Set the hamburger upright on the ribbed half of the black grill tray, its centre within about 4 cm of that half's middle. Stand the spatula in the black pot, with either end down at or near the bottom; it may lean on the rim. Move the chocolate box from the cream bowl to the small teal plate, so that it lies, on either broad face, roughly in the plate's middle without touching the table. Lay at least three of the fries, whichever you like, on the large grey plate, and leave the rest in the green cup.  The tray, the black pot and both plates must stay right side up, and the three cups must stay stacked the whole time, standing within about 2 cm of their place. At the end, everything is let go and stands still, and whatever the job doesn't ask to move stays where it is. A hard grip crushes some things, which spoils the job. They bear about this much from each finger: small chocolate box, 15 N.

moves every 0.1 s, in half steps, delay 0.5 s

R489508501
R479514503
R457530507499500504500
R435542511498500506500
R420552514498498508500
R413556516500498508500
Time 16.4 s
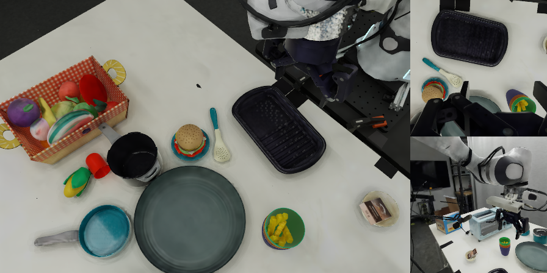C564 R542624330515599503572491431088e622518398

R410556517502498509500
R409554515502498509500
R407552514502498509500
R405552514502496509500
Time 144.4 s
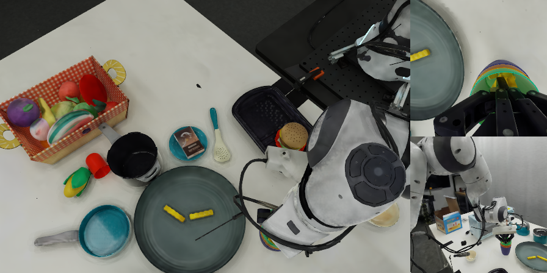C564 R536677282489599501599511494000e591537357

R503472505499482498500
R509464506499508496500
R512456508500524494500
R516456510502538492514
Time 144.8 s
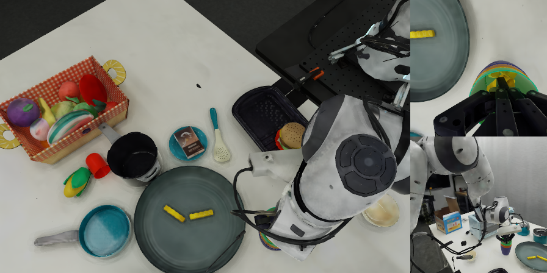C564 R536676282491600499597509522000e590537359

R520460512502546492506
R521468508502550494511
R521476506500552494500
R519484505500552494513
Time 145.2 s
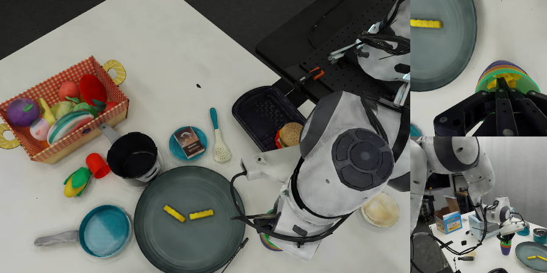C564 R535674281491600498596509525000e590536360

R519486507502554494506
R518486509502554494505
R517486507502554494500
R515484504502538494500
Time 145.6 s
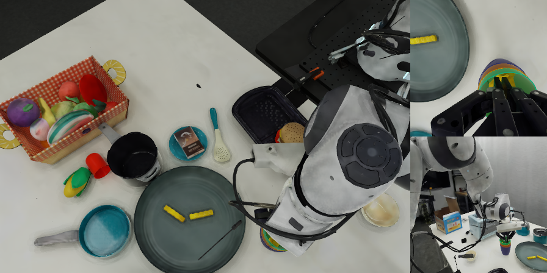C564 R536671282492600500600508502013e591534361

R512484503502522494500
R510484503502512494500
R507484504502506494500
R507484504502504494500
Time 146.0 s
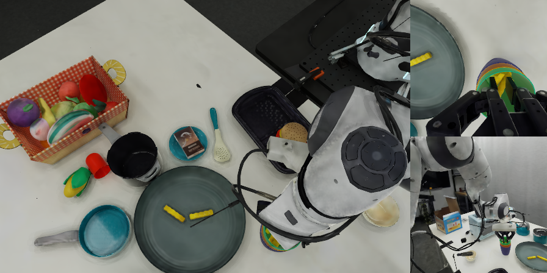C564 R538671282493600501597507476019e593534360

R508484502502504494500
R506484500
R504488499
R501494498
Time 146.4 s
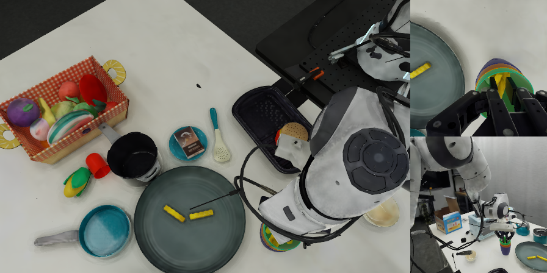C564 R538671283493600502594507468019e593534360

hold
R498504499
R498504499
R498504499
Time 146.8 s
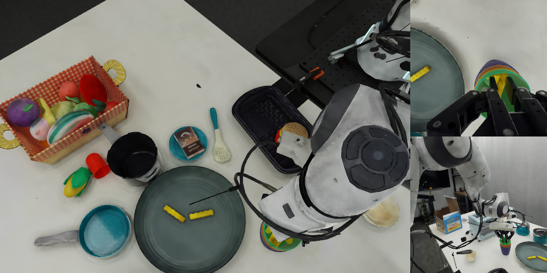C564 R539669283495600502594505465019e594533361

R498504499
R499504498
R499504498
R499504498
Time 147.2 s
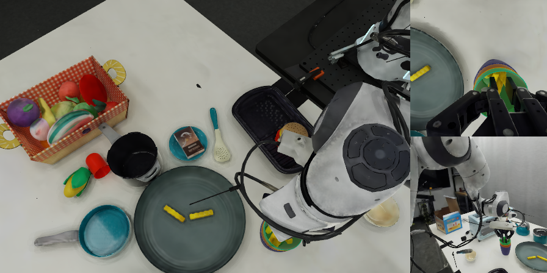C564 R539669283496600502594505466019e594533361

R499504498
R498506493499514502480
R497508487501528504480
R496516484502536507483
R498524483504538509493
R497530489506532510500
